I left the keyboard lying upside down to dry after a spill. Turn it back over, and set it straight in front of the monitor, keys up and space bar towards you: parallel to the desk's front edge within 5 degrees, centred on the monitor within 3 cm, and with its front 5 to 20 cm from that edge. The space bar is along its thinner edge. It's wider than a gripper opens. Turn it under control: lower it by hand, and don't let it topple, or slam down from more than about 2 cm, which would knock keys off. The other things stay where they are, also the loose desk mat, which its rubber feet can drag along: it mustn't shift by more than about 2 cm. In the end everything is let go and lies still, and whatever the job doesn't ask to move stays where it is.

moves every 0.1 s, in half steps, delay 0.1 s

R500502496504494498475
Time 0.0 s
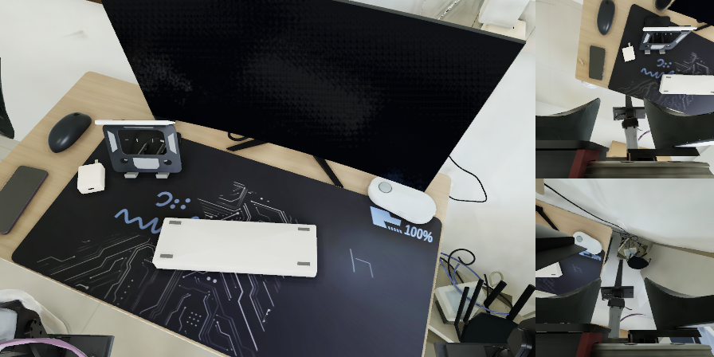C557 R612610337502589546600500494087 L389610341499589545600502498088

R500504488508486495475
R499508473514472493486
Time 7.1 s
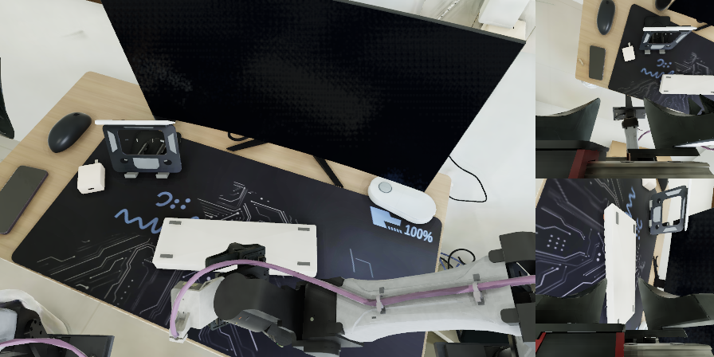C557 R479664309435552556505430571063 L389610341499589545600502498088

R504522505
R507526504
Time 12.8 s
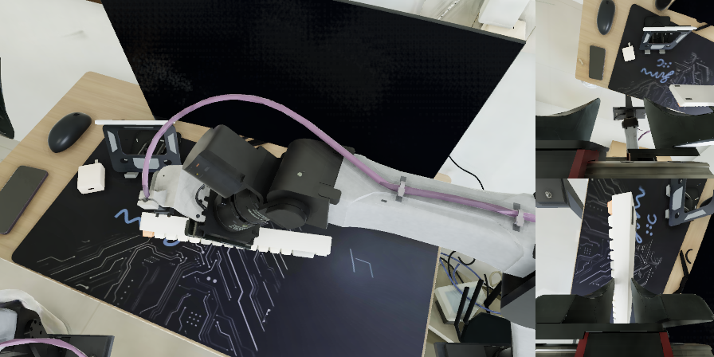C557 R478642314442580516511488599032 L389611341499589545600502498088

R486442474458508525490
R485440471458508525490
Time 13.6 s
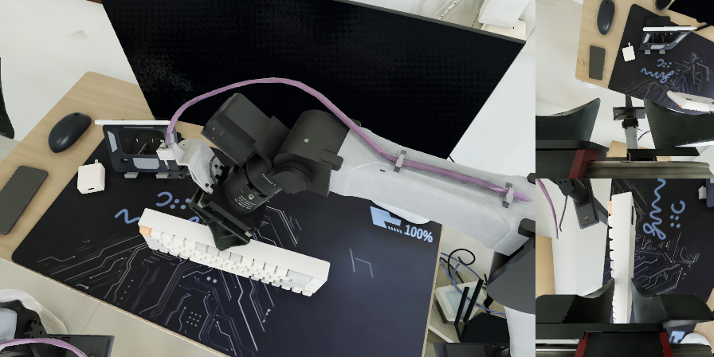C557 R476641311433573489521533592032 L389611341499589545600502498088

R500484455445502519490
R502484453443502518490
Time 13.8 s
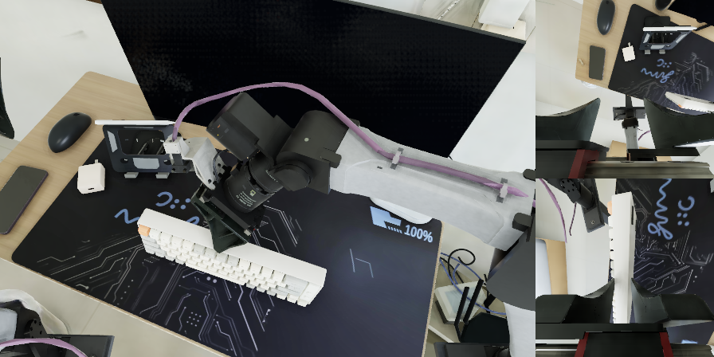C557 R476644310431571483523543587032 L389611341499589545600502498088

R503476454445500519490
R502466456449500520490
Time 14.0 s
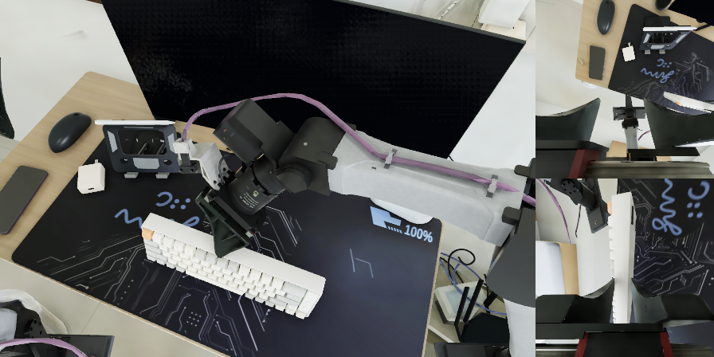C557 R476647309429567478524552582032 L389611341499589545600502498088

R502464456454498520490
R504456457463496517490
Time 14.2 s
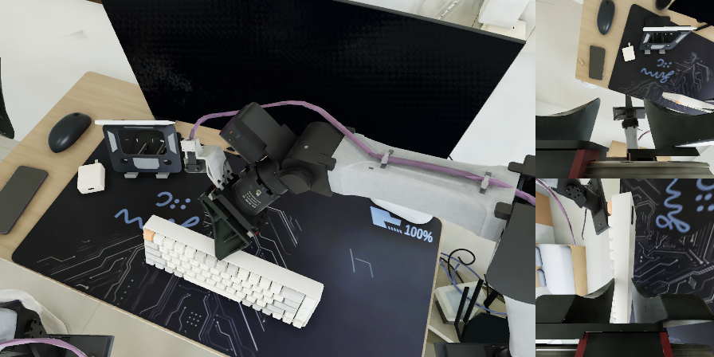C557 R476649309427564474524559577032 L389611341499589545600502498088

R504454460464494515490
R502454463465494518490
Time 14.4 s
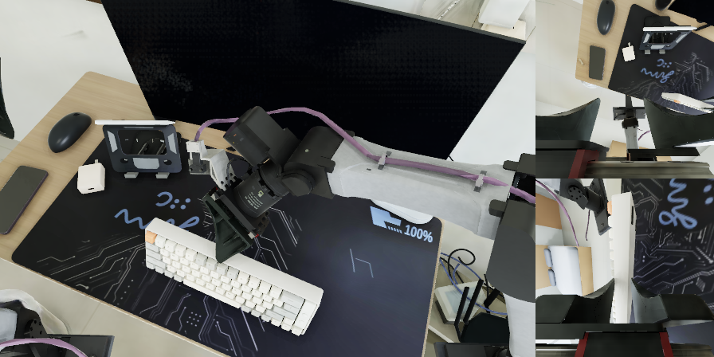C557 R477650308427562471525563573032 L389611341499589545600502498088

R503460466461496520490
R506464466461496516490
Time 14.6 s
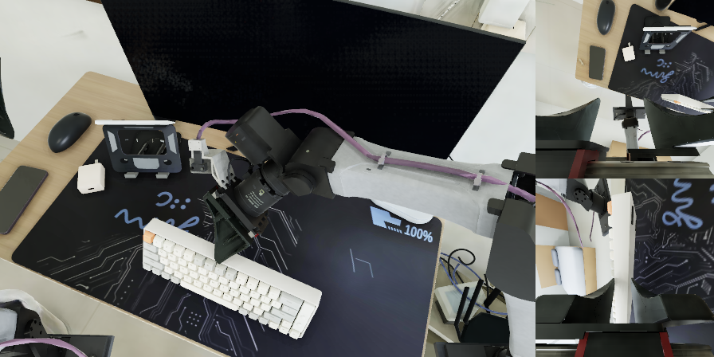C557 R476650308424557469522567571032 L389611341499589545600502498088

R509460463466494512490
R505452463474492511490
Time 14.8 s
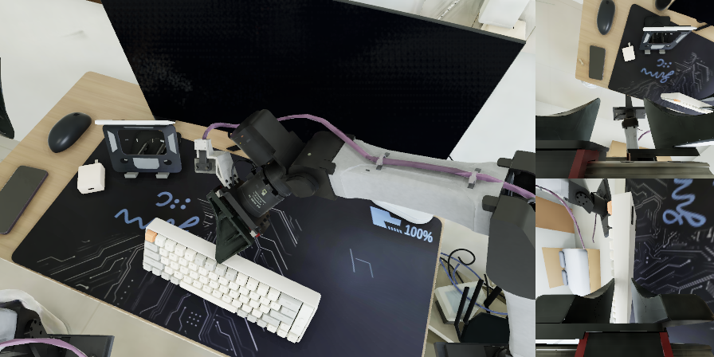C557 R476651308424556467524571566032 L389611341499589545600502498088

R504452464478490512490
R505454467481492511490
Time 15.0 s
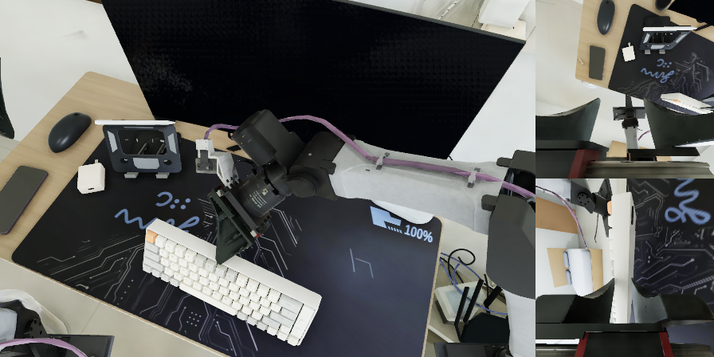C557 R476651307424555466523572566032 L389611341499589545600502498088

R503454469484492511490
R505456470484492511490
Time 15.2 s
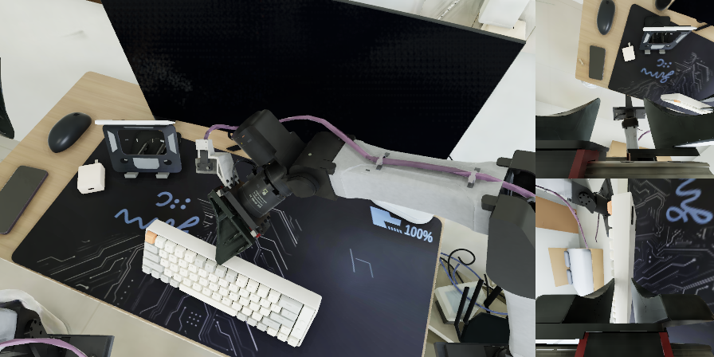C557 R476651307424555466523572565032 L389611341499589545600502498088

R505456470484492511490
R505456470484492511490
R497460472481488504490
R489464474479484499490
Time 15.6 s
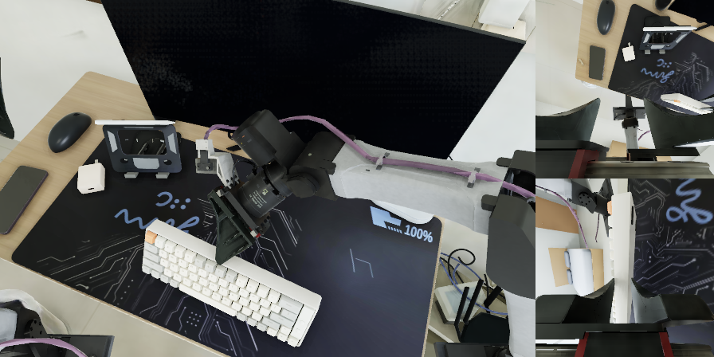C557 R477651307424555466524573565032 L389611341499589545600502498088

R481474478481482500490
R473474483486482510490
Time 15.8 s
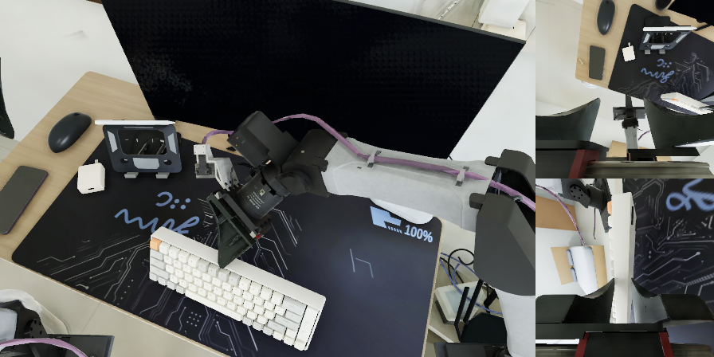C557 R477654307429559462529574561032 L389611341499589545600502498088

R480478480489484517490
R486480474489486517490
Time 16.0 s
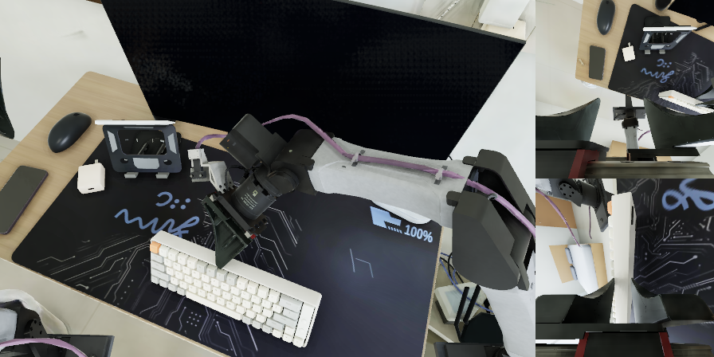C557 R476659308431561460529573562032 L389611341499589545600502498088

R490480472488488518490
R493488470486488515490
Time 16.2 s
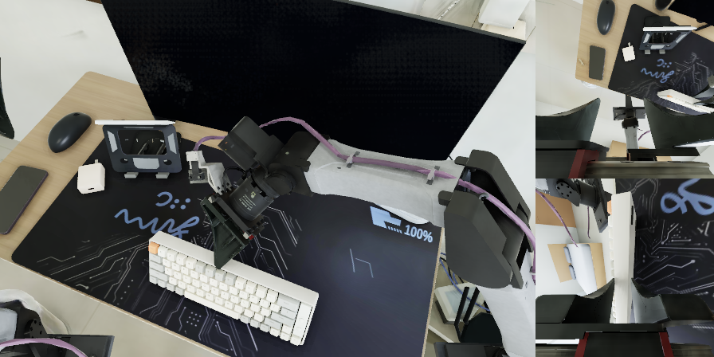C557 R474660309430560461526573563032 L389611341499589545600502498088

R500486467485490512490
R502492463485490509490
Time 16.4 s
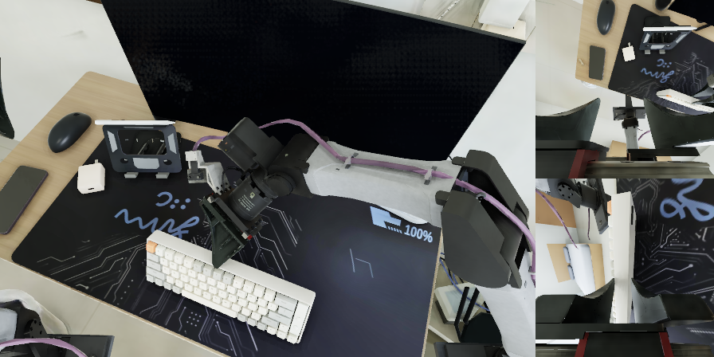C557 R474660309429559461525573563032 L389611341499589545600502498088

R504496464484490506490
R505502467487490506490
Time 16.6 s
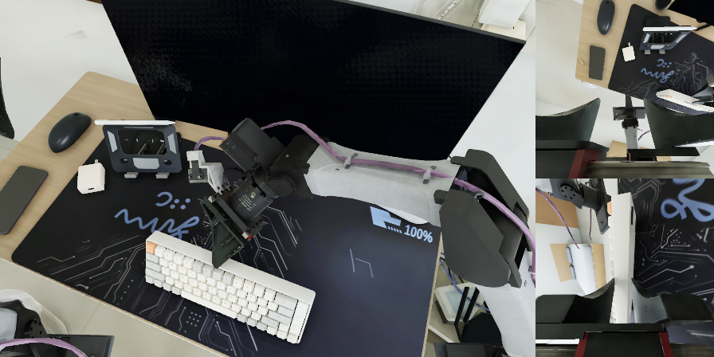C557 R474660309428557460524574562032 L389611341499589545600502498088

R505506467488490504490
R505512467488490504490
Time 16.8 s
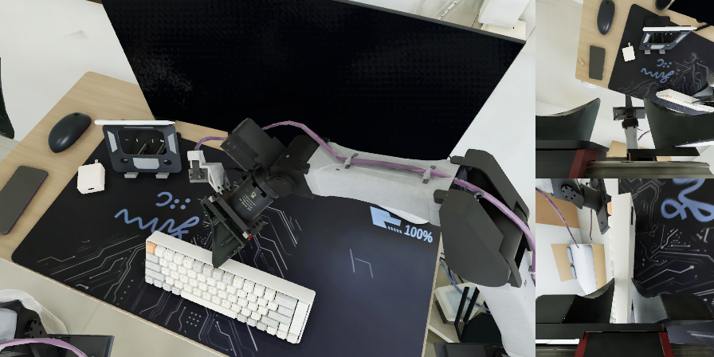C557 R474660309428556460524575562032 L389611341499589545600502498088

R505518467488490504490
R505518467489490502490
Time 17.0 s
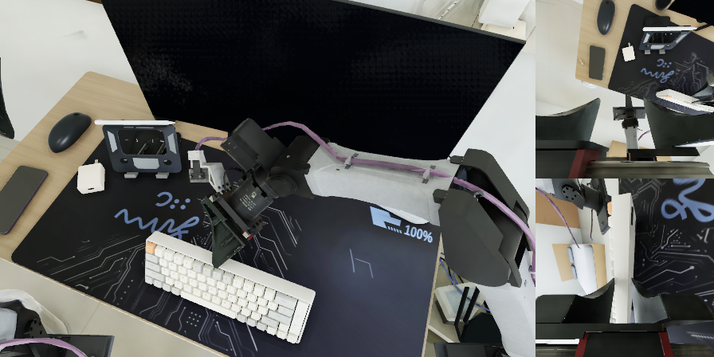C557 R474660309427555459523576561032 L389611341499589545600502498088

R506518466492490502490
R506516466492490502490
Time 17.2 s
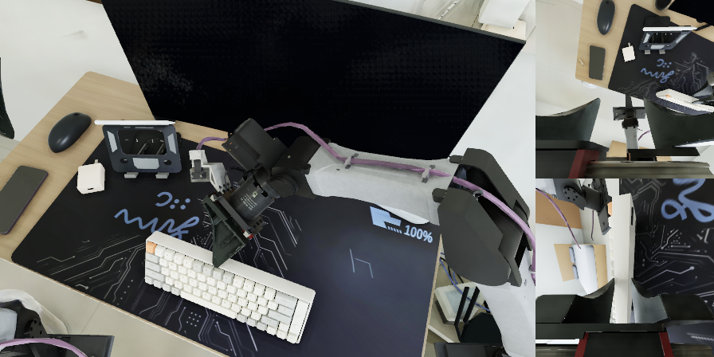C557 R474660309427555459523576561032 L389611341499589545600502498088

R506518466492490502490
R506516466493490500490
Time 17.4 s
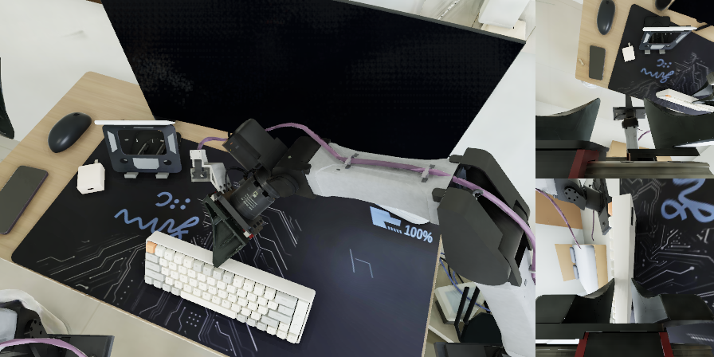C557 R474661309427554459523577560032 L389611341499589545600502498088

R504516464493490500490
R504516464493490500490
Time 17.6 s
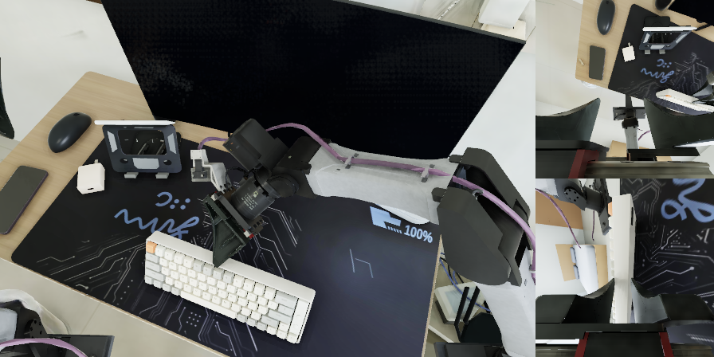C557 R474661309427554459522577560032 L389611341499589545600502498088

R504516464494490498490
R504516464494490498490
R504516464493490500490
R504516464493490500490
R504516464494490498490
R504516464494490498490
R504516464493490500490
R504516464493490500490
R504516464494490498490
R504516464494490498490
R504516464493490500490
R504516464493490500490
R504516464494490498490
R504516464494490498490
R504516464493490500490
R504516464493490500490
R504516464494490498490
R504516464494490498490
R504516464493490500490
R503500469493490503514
R504482472491492506512
R502484471493492507530
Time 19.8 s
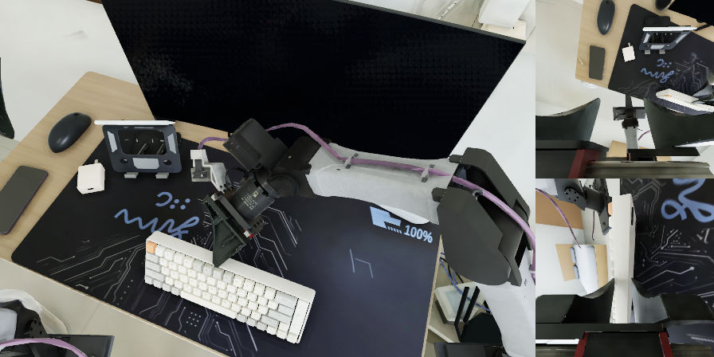C557 R474660309427553458522577560043 L389611341499589545600502498088

R504486472492492505520
R506488473493492503511
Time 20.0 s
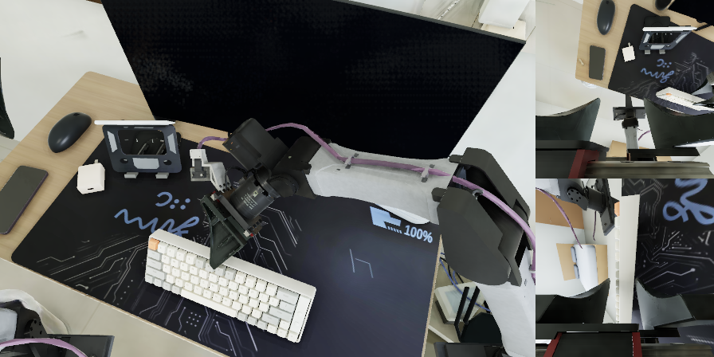C557 R473660309426553458521577560062 L389611341499589545600502498088

R506488473493492503500
R506488473493494503500
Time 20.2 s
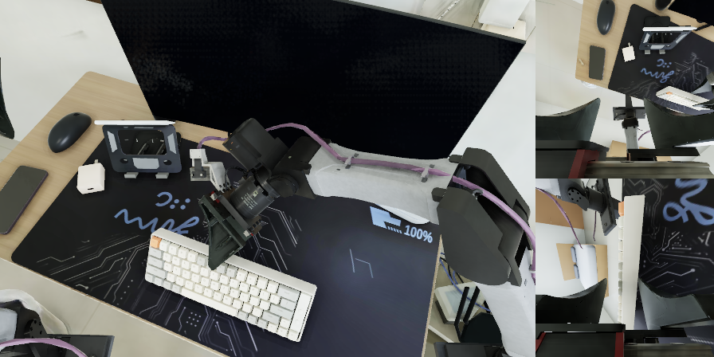C557 R473660309426553458521577560063 L389611341499589545600502498088

R506488473493494503500
R508502462496492509500
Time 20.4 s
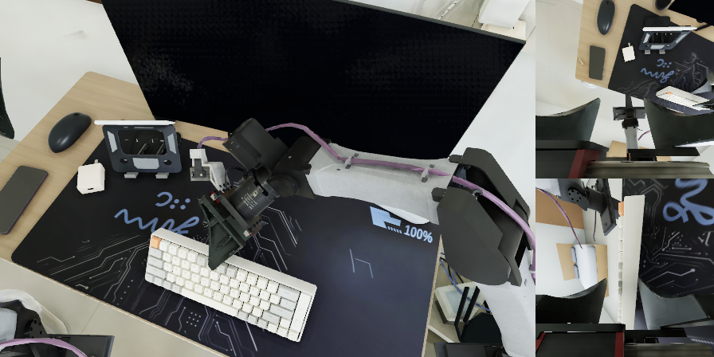C557 R473660309426553458521577560063 L389611341499589545600502498088

R510516454500494514500
R514516452499494509505
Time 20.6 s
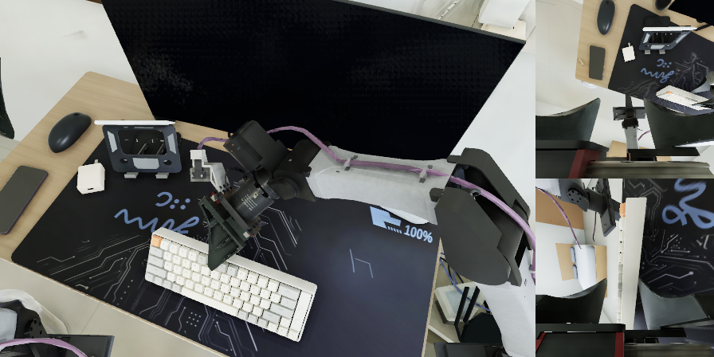C557 R473664309424550460517576562063 L389611341499589545600502498088

R513496454497494505505
R506474461498492506505
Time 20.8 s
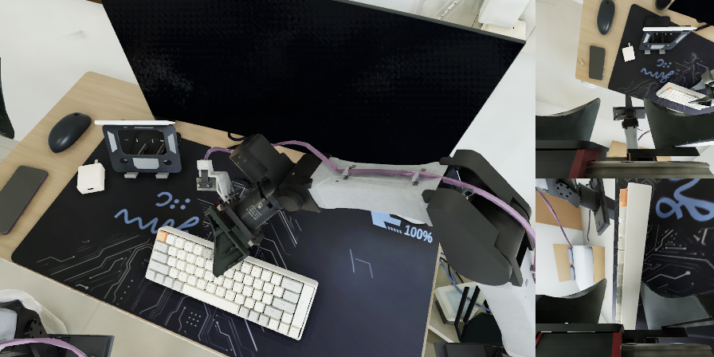C557 R474668309424551460519576563066 L389611341499589545600502498088

R503466462499490509500
R505476470501490510500
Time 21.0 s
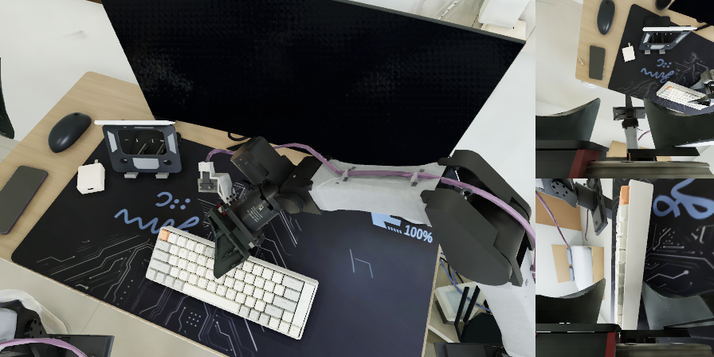C557 R474669309424552461519575563069 L389611341499589545600502498088

R507486478503490509500
R507484478502490508500
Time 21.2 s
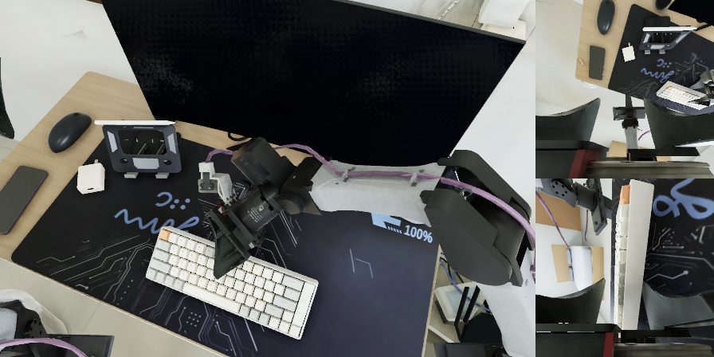C557 R474670309424552461519575564070 L389611341499589545600502498088

R509490479500492507500
R506496483500492507500
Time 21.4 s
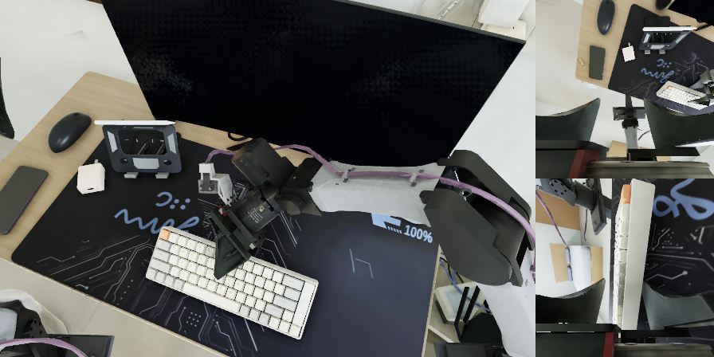C557 R474670309424552461518574564070 L389611341499589545600502498088

R508500484498492506500
R508500484498492506500
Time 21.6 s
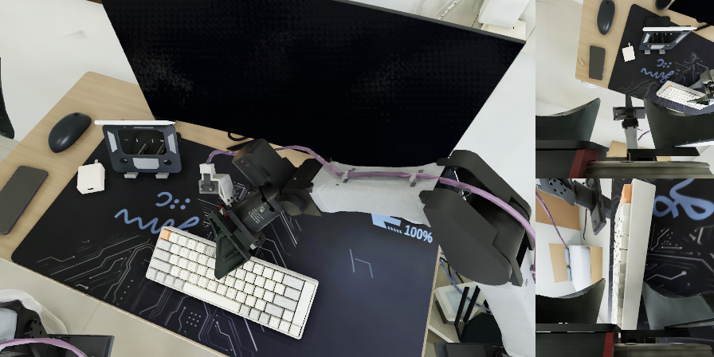C557 R474671309423552462518574565070 L389611341499589545600502498088

R507506485498494506500
R509510487498494503500
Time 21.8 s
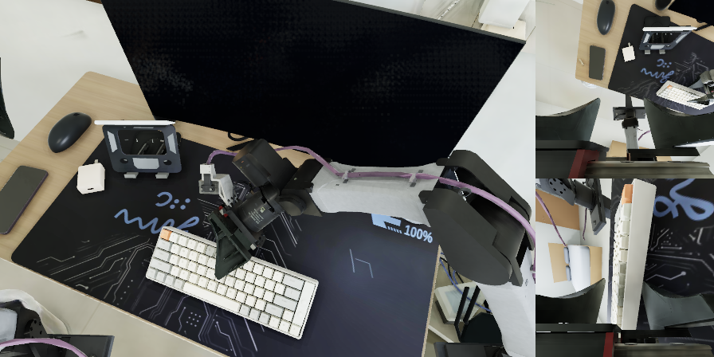C557 R474671310423551462517574565070 L389611341499589545600502498088

R509512487498494503500
R509512487496494502500
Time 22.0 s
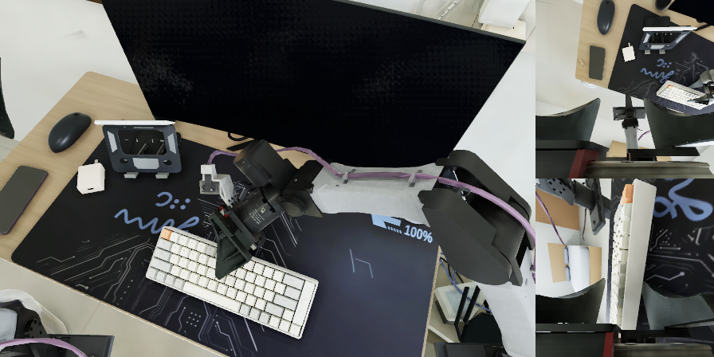C557 R474672310423551462517574566070 L389611341499589545600502498088

R509510487496494502500
R508506484496494502500
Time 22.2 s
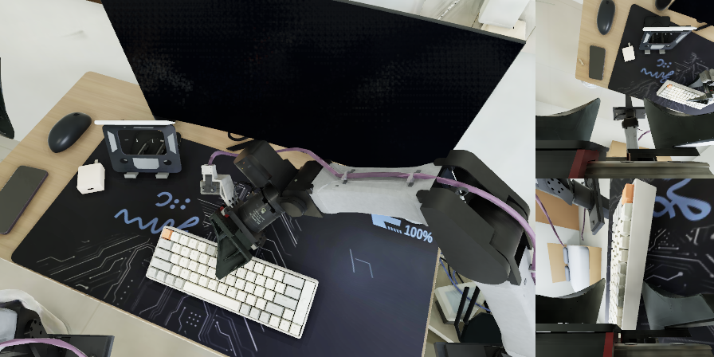C557 R475672310423551462517574566070 L389611341499589545600502498088

R508502484496494502500
R508502481496494502500
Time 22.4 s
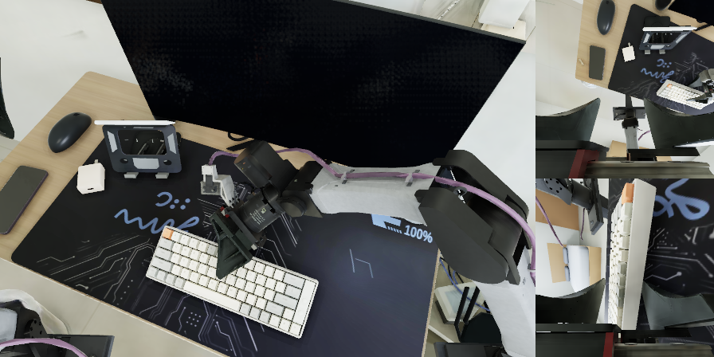C557 R475673310423551462517574566070 L389611341499589545600502498088

R506500483496494502500
R508500481496494502500
R506500483496494502500
R506500483496494502500
R506500483496494502500
R506500483496494502500
R506500483496494502500
R506500483496494502500
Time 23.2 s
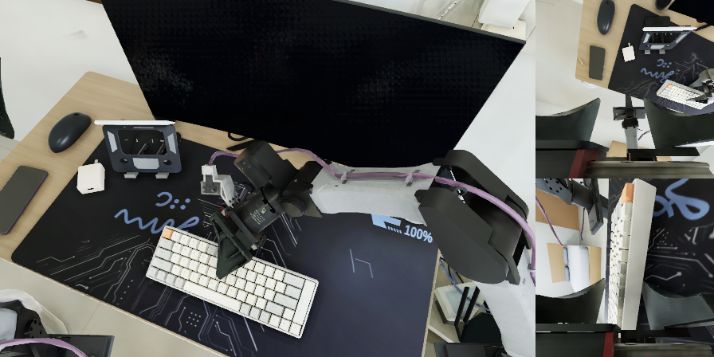C557 R475673310423551462517573566070 L389611341499589545600502498088

R508500484496494502500
R506496487496496502500
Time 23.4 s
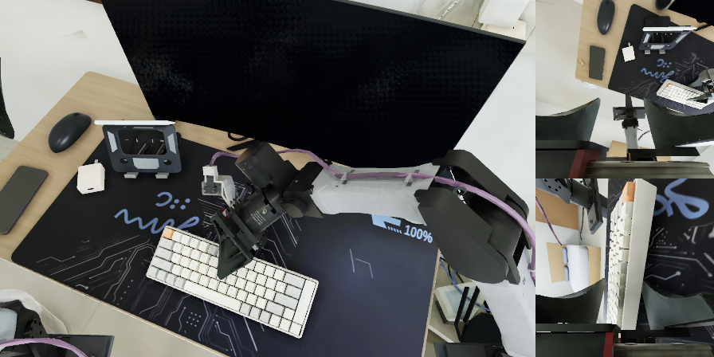C557 R475674310423551462516573566070 L389611341499589545600502498088

R503492488496496502500
R503494488
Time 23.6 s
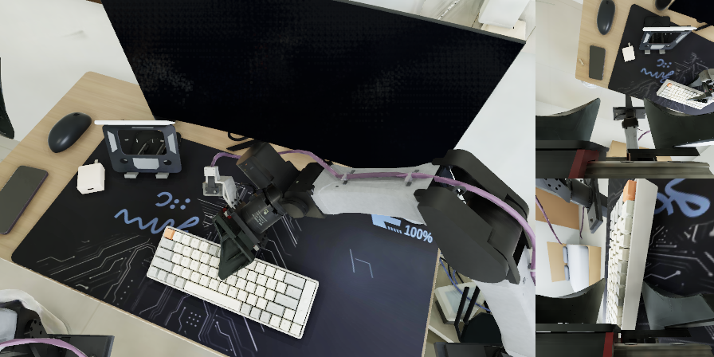C557 R475674310423551462516574566070 L389611341499589545600502498088

R503492488
R503494488
R501492487
R502494489
R502494489
R502494489
R501492487
R500494488
R502494489
R504498512500502496500
R506504535504506493500
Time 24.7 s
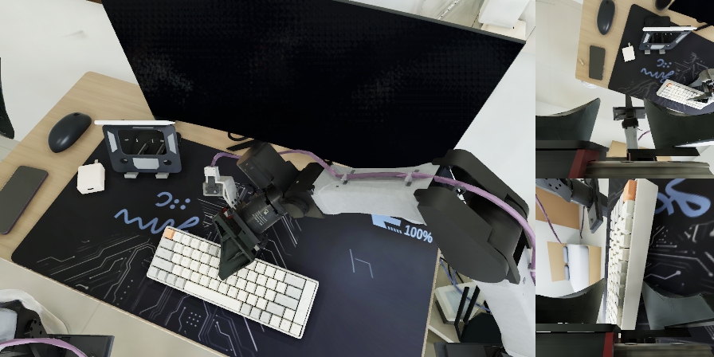C557 R476674310423550461515574566070 L389611341499589545600502498088

R510508547505508492500
R508512558509508494500
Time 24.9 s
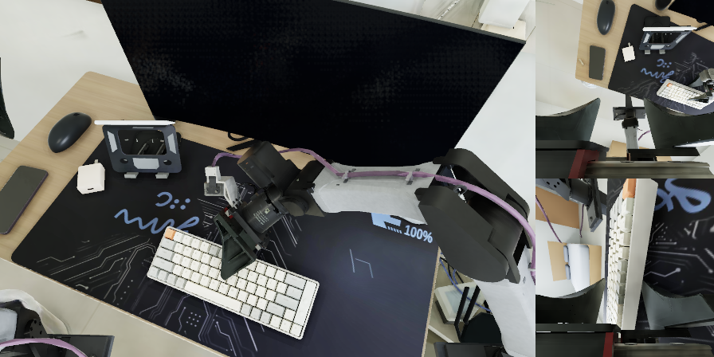C557 R477674311424552461517574565070 L389611341499589545600502498088

R508514562510508495500
R509518563512508496500
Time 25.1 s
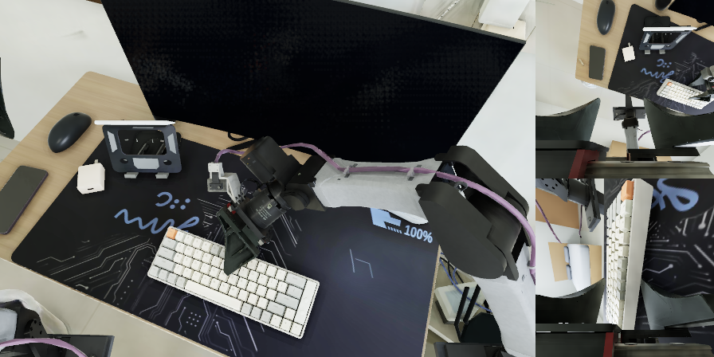C557 R478674313424552461518574564070 L389611341499589545600502498088

R509518563512506496500
R509518563510506495500
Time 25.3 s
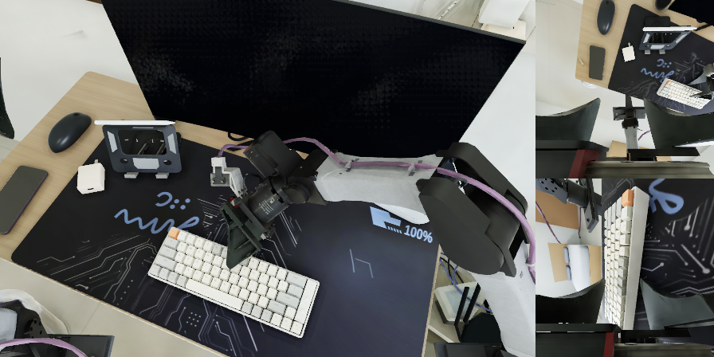C557 R480674317424553462519574565070 L389611341499589545600502498088

R507498552512502496500
R506478539514500497500
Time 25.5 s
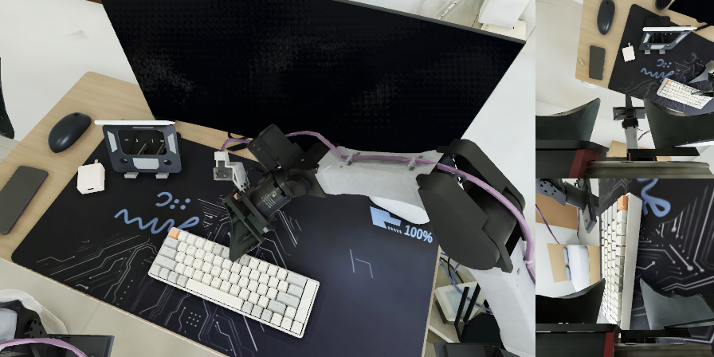C557 R480674319425553462520574565070 L389611341499589545600502498088

R501444532527500496500
R496416528538502496500
